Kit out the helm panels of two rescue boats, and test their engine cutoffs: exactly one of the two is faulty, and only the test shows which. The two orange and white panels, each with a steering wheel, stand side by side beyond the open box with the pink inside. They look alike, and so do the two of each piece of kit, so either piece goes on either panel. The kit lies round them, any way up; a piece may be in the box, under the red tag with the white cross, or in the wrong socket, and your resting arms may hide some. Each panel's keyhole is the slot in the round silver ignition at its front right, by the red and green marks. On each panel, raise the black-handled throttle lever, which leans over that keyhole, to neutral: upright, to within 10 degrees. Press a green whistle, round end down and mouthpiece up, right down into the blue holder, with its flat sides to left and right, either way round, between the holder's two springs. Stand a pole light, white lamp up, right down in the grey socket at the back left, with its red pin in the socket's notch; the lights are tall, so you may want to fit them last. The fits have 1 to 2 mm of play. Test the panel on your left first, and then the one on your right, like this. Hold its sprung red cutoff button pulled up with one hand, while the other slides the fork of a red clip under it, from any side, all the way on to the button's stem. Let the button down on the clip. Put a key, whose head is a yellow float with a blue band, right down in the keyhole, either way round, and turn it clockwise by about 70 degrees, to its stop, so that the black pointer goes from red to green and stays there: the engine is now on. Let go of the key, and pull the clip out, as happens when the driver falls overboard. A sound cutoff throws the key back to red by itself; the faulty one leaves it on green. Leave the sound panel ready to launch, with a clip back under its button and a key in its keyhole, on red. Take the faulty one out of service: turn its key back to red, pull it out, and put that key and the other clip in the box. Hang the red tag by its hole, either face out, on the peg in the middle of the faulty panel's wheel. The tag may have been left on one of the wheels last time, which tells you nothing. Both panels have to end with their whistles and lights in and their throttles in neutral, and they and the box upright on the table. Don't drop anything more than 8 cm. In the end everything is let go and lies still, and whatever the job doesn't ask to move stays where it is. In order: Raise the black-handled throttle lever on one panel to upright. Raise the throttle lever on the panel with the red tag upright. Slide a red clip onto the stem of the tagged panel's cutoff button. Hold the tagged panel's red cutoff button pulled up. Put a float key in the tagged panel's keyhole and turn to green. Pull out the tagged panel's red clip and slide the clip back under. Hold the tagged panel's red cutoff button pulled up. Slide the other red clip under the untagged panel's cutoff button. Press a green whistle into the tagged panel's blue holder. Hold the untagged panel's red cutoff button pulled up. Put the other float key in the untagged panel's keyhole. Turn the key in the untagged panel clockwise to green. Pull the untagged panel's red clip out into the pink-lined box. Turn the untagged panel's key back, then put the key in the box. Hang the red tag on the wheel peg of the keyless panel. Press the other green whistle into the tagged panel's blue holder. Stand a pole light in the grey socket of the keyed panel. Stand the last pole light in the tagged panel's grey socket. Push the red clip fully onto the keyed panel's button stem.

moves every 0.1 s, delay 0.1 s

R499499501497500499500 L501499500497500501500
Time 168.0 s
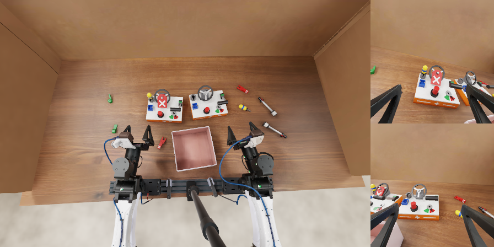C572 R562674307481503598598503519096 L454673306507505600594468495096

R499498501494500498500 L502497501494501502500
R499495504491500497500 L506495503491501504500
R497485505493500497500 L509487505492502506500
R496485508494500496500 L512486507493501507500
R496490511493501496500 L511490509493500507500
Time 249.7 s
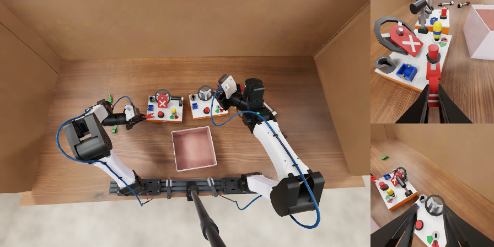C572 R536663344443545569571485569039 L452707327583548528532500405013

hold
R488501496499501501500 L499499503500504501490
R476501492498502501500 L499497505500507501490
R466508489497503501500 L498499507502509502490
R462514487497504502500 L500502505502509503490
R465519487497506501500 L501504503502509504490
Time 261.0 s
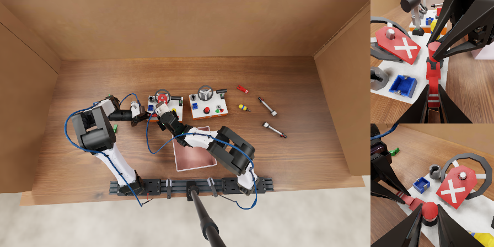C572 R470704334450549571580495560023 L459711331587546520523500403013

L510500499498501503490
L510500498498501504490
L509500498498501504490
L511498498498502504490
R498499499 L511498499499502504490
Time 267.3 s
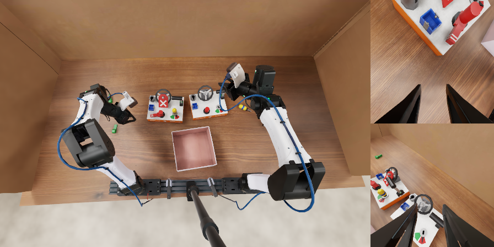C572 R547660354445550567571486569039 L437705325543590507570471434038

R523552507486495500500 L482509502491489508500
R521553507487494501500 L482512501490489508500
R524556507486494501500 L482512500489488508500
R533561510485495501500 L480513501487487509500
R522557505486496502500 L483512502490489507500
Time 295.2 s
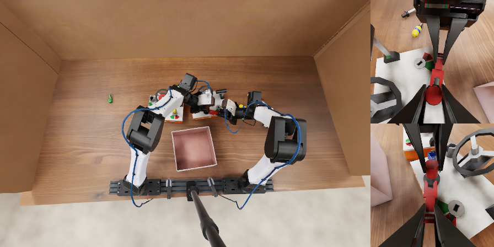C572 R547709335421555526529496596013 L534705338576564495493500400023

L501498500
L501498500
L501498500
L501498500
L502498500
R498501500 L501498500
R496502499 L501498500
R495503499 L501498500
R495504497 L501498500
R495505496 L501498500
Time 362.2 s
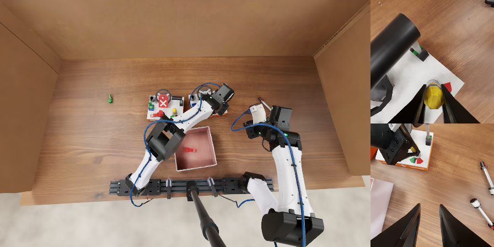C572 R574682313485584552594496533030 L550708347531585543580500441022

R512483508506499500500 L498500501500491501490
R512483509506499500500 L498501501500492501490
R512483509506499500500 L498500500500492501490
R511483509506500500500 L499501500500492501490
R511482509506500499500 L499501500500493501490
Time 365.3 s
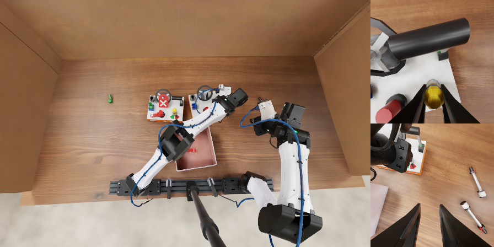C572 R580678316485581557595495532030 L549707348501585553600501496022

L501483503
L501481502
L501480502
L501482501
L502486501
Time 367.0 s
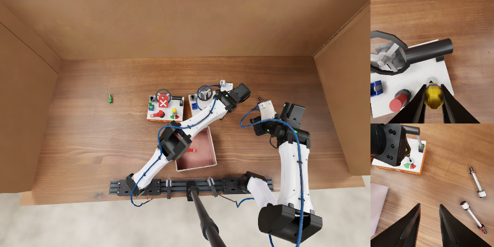C572 R580678316485581557595495532030 L549700348503586552600500495022

L500497500
L500497500
L496490492499500500490
L492484484496501500490
L483471470493501501490
L478460460491501500490
L479461458491500499490
L482469460492500498490
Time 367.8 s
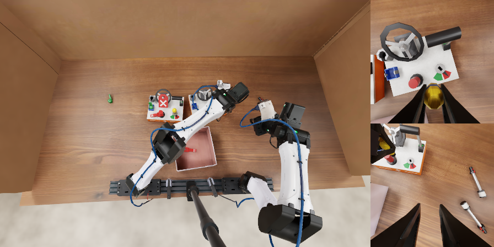C572 R580678316485581557595495532030 L542691340501589545600502494022

L483480460491499499490
L489494468492500501490
L490497466492500501490
L486497462491500501490
L481494455490500501490
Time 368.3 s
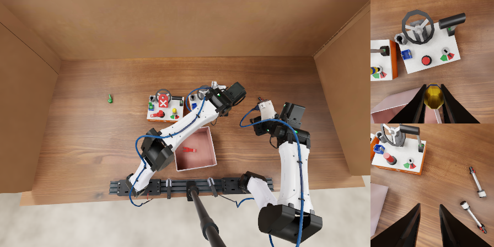C572 R580678316485581557595495532030 L534682328501593536600502493022

L489493466494500499490
L488497465493500500490
L485505461491500501490
L480509455489500502490
L487506465492499501490
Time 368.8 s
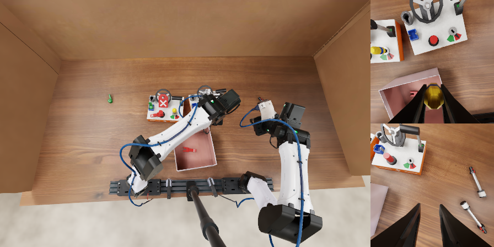C572 R580678316485581557595495532030 L527680315501596527600501493022

L487509465492499501490
L484516462491499501490
L480522457490500502490
L489515469493500500490
L491518471493500500490
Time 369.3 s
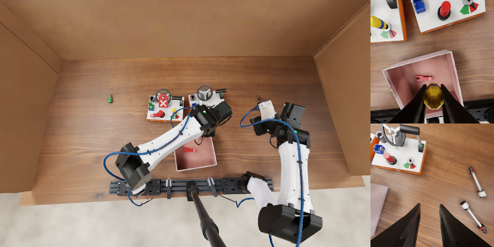C572 R580678316485581557595495532030 L520684304500598519600502492022

L489524469493499500490
L484531462491499502490
L489522471493499501490
L491524474493499501490
L490529473494499500490
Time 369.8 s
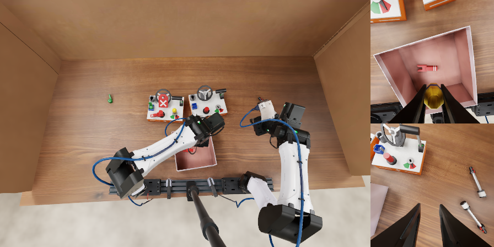C572 R580678316485581557595495532030 L515692294500599512600501492022

L486536467492500502490
L489527473493500502490
L491525477494499501490
L493525479495499500490
L491527478494499501490
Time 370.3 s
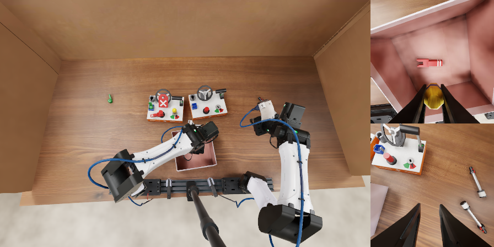C572 R580678316485581557595495532030 L511702287500600506600501492022

L492524479494500502490
L494521484496500502490
L497519487497500502490
L497518489497499502490
L497518490497499502490
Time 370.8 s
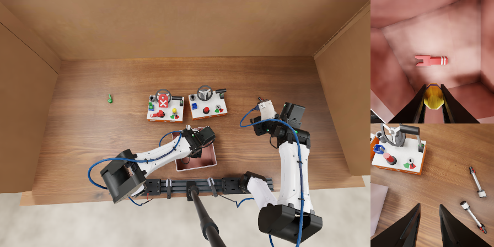C572 R580678316485581557595495532030 L510708284500600504600500491022

L496519490497499503490
L495516490497499504490
L494517490496499504490
L495519490496499504490
L495520490496500504490
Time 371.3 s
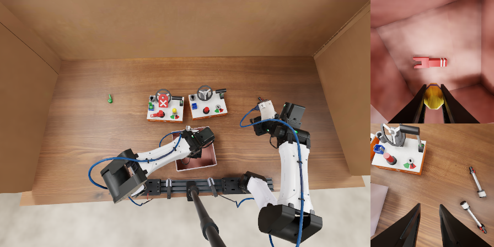C572 R580678316485581557595495532030 L510710284502600504600499492022

L494517490496500504490
L494514490497500504490
L494513490497500504490
L495512491497500504490
L495512491497500504490
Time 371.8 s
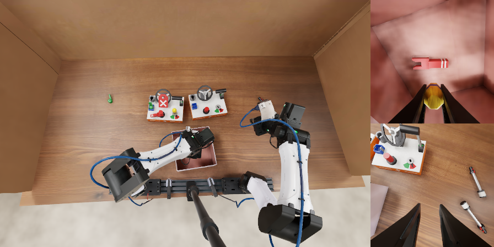C572 R580678316485581557595495532030 L510712284501600504600499492022

L496510492497499503490
L498506495
L500502497
L500501499
hold
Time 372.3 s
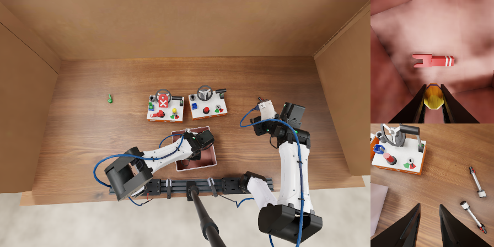C572 R580678316485581557595495532030 L509715282498600501600502492022

hold
hold
L500500500500500500531
L500500500500500500531
L503485502501500498523
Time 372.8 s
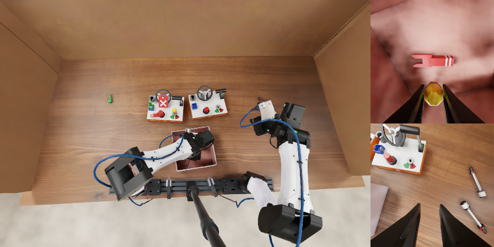C572 R580678316485581557595495532030 L509715281498600501600502492039

L506470505503500496500
L506462505503500496500
L509456507504500495500
L506450512505500494500
L501446518506500493500
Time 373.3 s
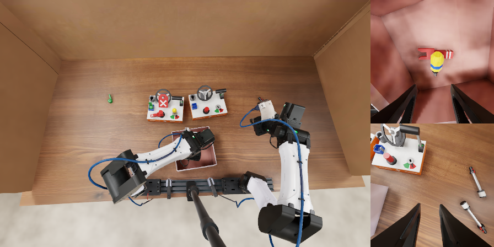C572 R580678316485581557595495532030 L508708281496600500600503492051

L498450530510500491508
L495457540513500490508
L489464544513501491500
L491471534511502494500
L489474537513503495500
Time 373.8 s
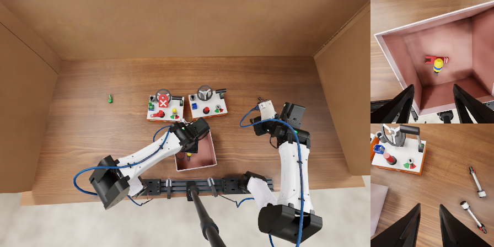C572 R580678316485581557595495532030 L504695290505600507600496496059

L488477542516503495500
L483477550518502495500
L484481538515502498500
L480486535514502500500
L477489537514502501500
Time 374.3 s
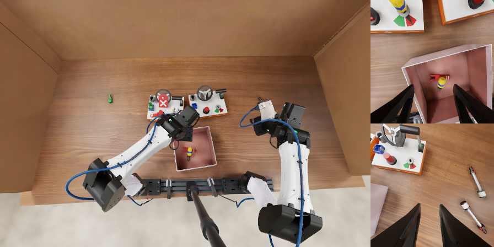C572 R580678316485581557595495532030 L501691303511597520599490495059

L470491542515500502500
L474493531512501503500
L473495530512501504500
L472495532513501504500
L466496537514500505500
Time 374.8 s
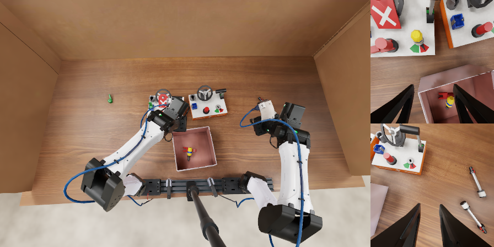C572 R580678316485581557595495532030 L494692316512594533599489495059

L472495528511500505500
L471499526510500506500
L470503529511500507500
L465507533511499508500
L472506522506500508500
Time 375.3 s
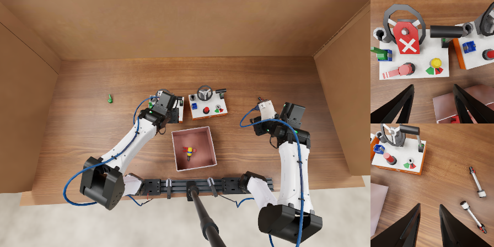C572 R580678316485581557595495532030 L484693331509587549600491497059

L475512519504500508500
L477513521505500507500
L476516522505499507500
L479513515502499507500
L484511511502500506500
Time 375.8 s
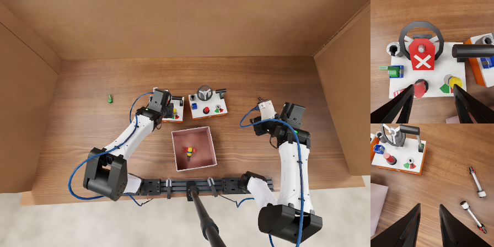C572 R580678316485581557595495532030 L478698338505585553600496497059

L487510511502500505500
L488510510501499504500
L488510508500499504500
L489507507501499504500
L490506507501499504500
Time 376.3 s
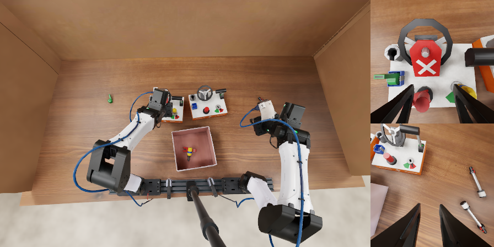C572 R580678316485581557595495532030 L476703341504585553600497497059

L490506507501499504500
L490507507501499503500
L490506507501499503500
L490504505501499503500
L491502503501500503500
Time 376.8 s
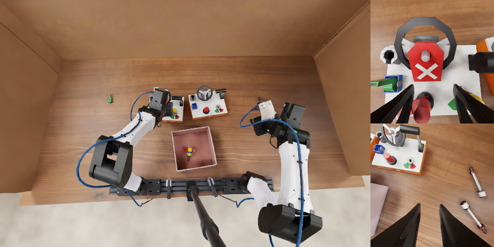C572 R580678316485581557595495532030 L476706343503584554600498497059

L491499503501500503500
L491499503501499503500
L491498503501499503500
L491498503501499503500
L492498503
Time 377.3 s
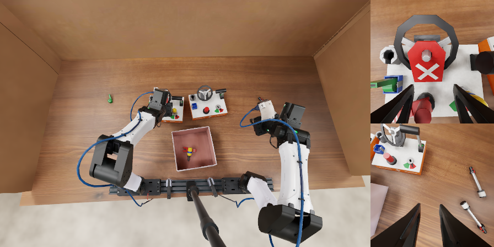C572 R580678316485581557595495532030 L476706343503584554600498497059

L495498502
L498498502
L499498501
hold
hold
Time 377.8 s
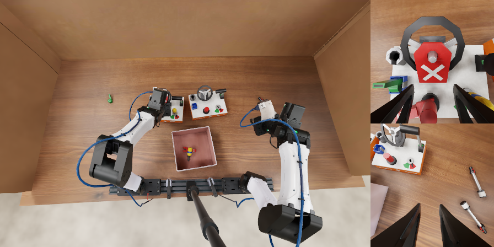C572 R580678316485581557595495532030 L474706343501584554600501498059

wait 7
L500502502
L500506504
L501509505
L501512506
L501510504
L501508504
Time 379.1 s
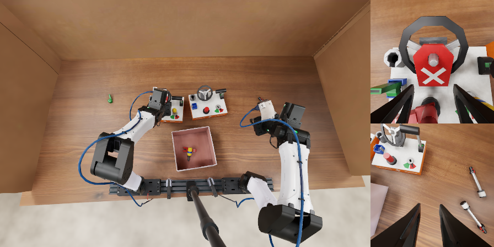C572 R580678316485581557595495532030 L474708344500584554600501498059

L501508505
L501508505
L501509504
L501508505
L501508504
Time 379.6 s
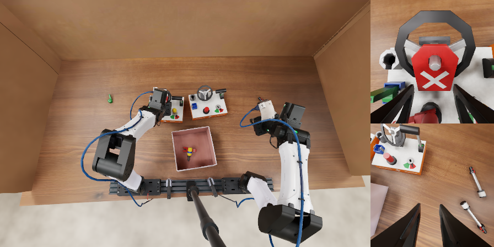C572 R580678316485581557595495532030 L473710346500584554600501498059

L501506503
L502504502
L502503502
L502503502
L502503502
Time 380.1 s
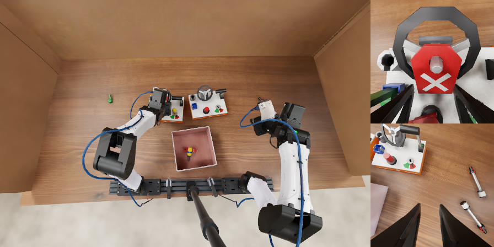C572 R580678316485581557595495532030 L473711346500584554600501498059

L502502501
L502501501500501499460
L502500501500501499460
L502500501500500500460
L501500501500500500460
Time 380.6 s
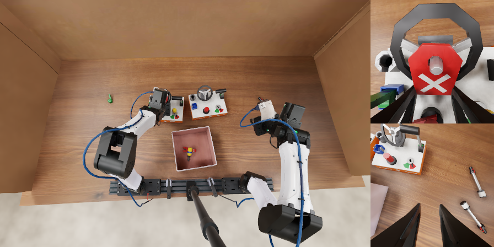C572 R580678316485581557595495532030 L473712346500584554600501498050

L501500501500500500460
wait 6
L504494499501501499490
L506488498502501499490
L505487497
L503487496
L502486494
L501486493501500500490
L500485490
L500484489
L500486490
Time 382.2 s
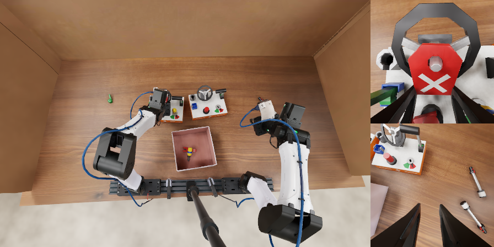C572 R580678316485581557595495532030 L473711345500584554600501498050

L500488491
L500490491
L500490491
L500491492
L500491492
L500493493
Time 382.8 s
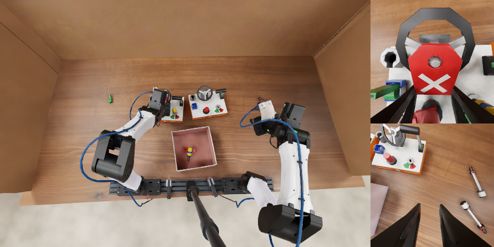C572 R580678316485581557595495532030 L473709345500584554600501497050

L500496495
L499502496
L498505496
L498505497
L499503499
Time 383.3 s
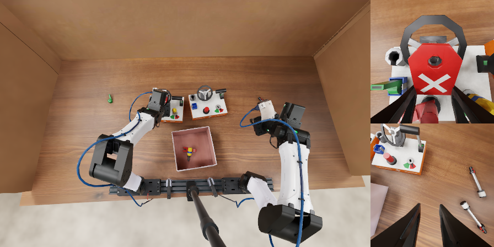C572 R580678316485581557595495532030 L474707343501583555600500498050

L499502499
L500502500
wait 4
L501490500
L501478500501500500490
L508458504503499498490
L514437511507498497490
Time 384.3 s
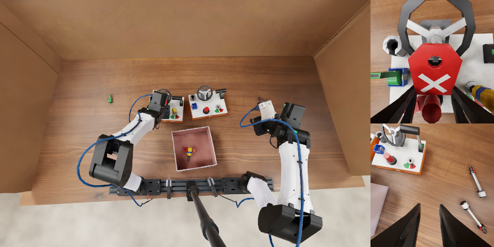C572 R580678316485581557595495532030 L473708340499587550600503498050

L528429513507496496490
L538432514507494495490
L543447515506492495490
L543463514505490495490
L541478513502489496490
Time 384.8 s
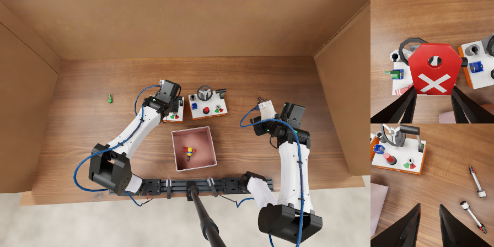C572 R580678316485581557595495532030 L488686341499586551600500500050

L527487511501491497490
L529490511503491497490
L532492510503491498490
L542495509502492498490
L531495509503493498490
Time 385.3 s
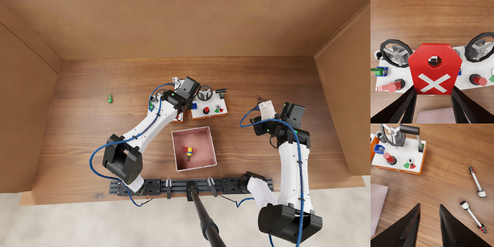C572 R580678316485581557595495532030 L502686341496587548600501508050

L530498510504492498490
L531501509504492498490
L540505507504492498490
L530504505503493499490
L528506506503493499490
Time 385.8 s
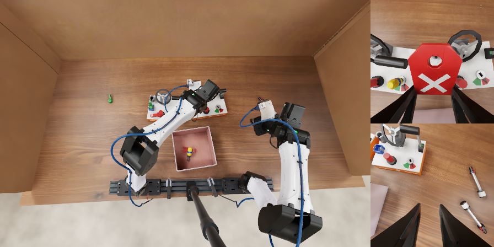C572 R580678316485581557595495532030 L516690341493587548599501513050

L530507508504493498490
L536512507505493498490
L527510504503495499490
L523511505503495499490
L522510508504494499490
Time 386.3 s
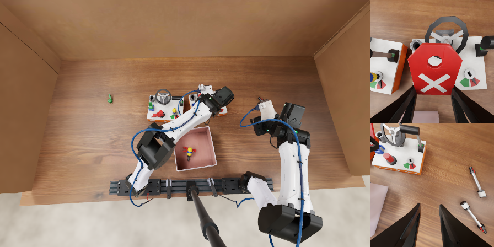C572 R580678316485581557595495532030 L526696340490587549598501518050

L520508509505495499490
L517511508504496499490
L513510510503497499490
L511507512504497498490
L508505514504498498490
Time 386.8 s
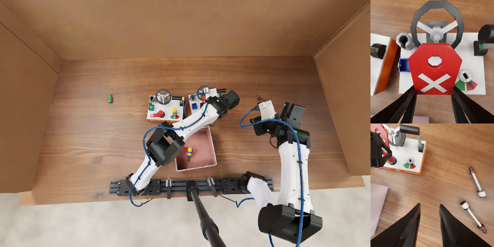C572 R580678316485581557595495532030 L532703341487586549598502522050

L505502515504498498490
L503501516503498498490
L502501517503498498490
L503500516504499498490
L501500517504499498490
